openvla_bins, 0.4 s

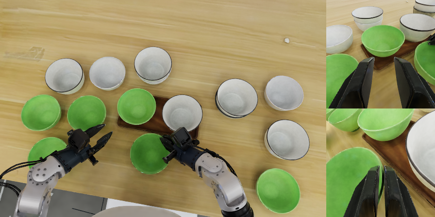R 2 85 643, -66 -34 67, 73 -52 45, 5. L -152 58 605, 64 -53 56, 73 64 -22, 25. Camera 693, 0 -32 -95

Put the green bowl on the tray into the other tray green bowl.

129 117 98 129 128 128 0 128 128 128 128 128 128 74
